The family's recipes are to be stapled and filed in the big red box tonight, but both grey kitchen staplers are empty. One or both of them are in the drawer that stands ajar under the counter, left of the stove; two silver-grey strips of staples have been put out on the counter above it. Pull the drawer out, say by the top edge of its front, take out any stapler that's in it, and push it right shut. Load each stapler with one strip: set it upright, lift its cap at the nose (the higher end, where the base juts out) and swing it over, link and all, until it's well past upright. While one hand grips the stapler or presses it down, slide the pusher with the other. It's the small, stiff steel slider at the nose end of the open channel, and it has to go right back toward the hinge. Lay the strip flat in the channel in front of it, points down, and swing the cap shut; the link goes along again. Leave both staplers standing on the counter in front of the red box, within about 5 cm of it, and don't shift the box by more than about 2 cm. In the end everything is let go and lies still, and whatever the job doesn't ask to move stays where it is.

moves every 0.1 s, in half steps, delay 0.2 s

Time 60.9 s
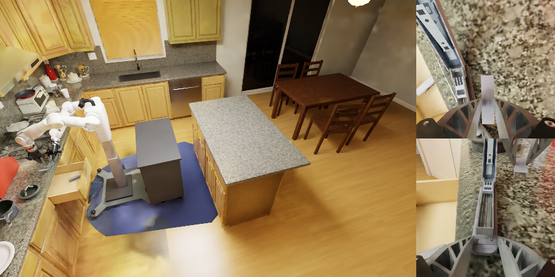C539 R123857594513550414401500485027e126784726 L118844579500600496400500504011e186738599

R497504503 L526504531504486501500
R497504503 L521502526503488499500
R497504503 L517502520503492499500
R497504503 L508502513
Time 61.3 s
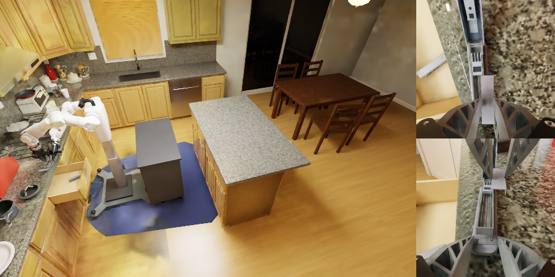C539 R123857594513550414401500485027e126784726 L122844585500600498400500494011e189734599

R497504503 L505506506
R497504503 L503512503
R497504503 L503516503500498500500
R497504503 L503518503
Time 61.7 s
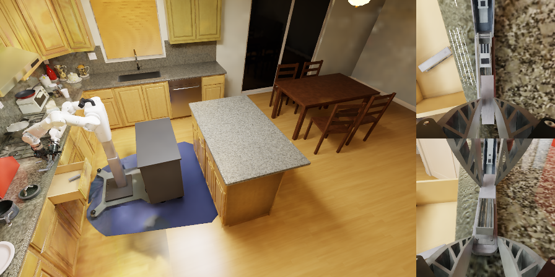C539 R123857594513550414401500485027e126784726 L123845587500600499400499492011e190734599

R497504503 L505518504
R497504503 L503512503
R497504503 L504506501501498498504
R497504503
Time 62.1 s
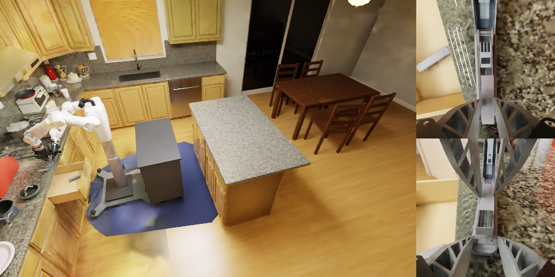C539 R123857594513550414401500485027e126784726 L124848587500600499400499491012e190734599

R497504503
R497504503
R497504503
R497504503
R497504503
R497504503 L499500502500500500490
R497504503 L499500502500500500504
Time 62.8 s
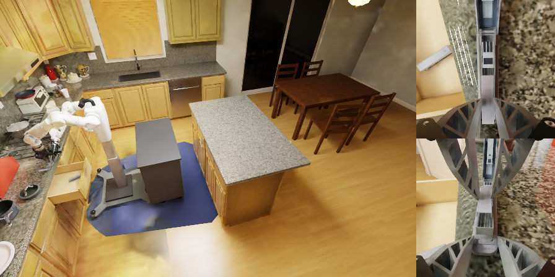C539 R123857594513550414401500485027e126784726 L124848587500600499400500490012e190735599

R497504503
R497504503 L500502500
R497504503 L502502501500502500490
R497504503 L500502500
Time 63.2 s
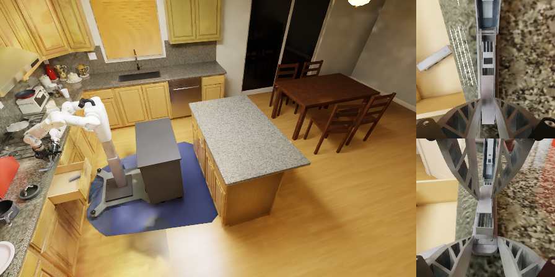C539 R123857594513550414401500485027e126784726 L124849587500600499401500490012e190735599

R497504503 L498502499502500501504
R497504503 L496502499
R497504503
R497504503 L497504501
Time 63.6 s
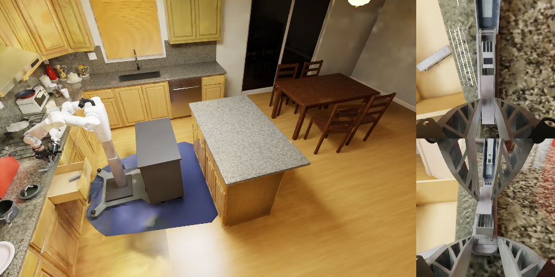C539 R123857594513550414401500485027e126784726 L124849587500600499400500490012e189735599

R497504503 L497504501
R497504503
R497504503 L498502499
R497504503
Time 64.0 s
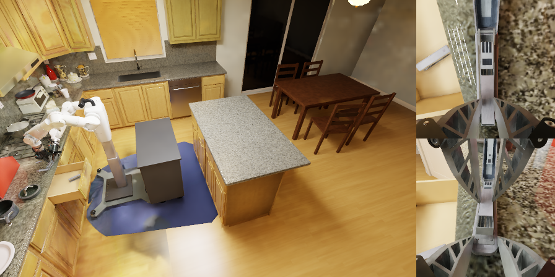C539 R123857594513550414401500485027e126784726 L124849587500600499401500490012e189735598

R497504503 L500502500
R497504503 L500504500
R497504503 L502504501
R497504503
R497504503 L502502501499500502490
R497504503 L500502500500500500504
R497504503 L502500501
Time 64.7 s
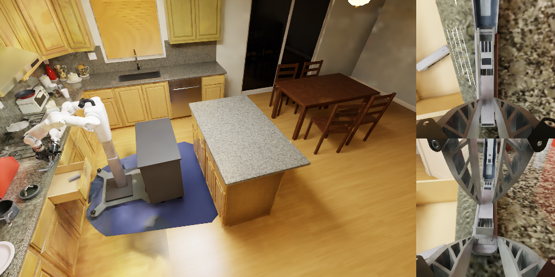C539 R123857594513550414401500485027e126784726 L124850587500600499400500490011e189736598

R497504503 L500500500
R497504503
R497504503
R497504503
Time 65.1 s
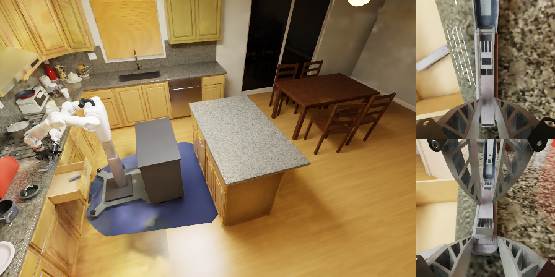C539 R123857594513550414401500485027e126784726 L124850587500600500400500490012e189736598

R497504503
R497504503
R497504503
R497504503
R497504503
R497504503
R497504503
R497504503
R497504503
R497504503 L502500501
R497504503
R497504503
R497504503
R497504503 L502500501
R497504503 L503502499
R497504503
R497504503
R497504503 L501502498
R497504503
R497504503 L501504498
R497504503 L498504499
R497504503 L498504499
R497504503
R497504503 L497502501500500500490
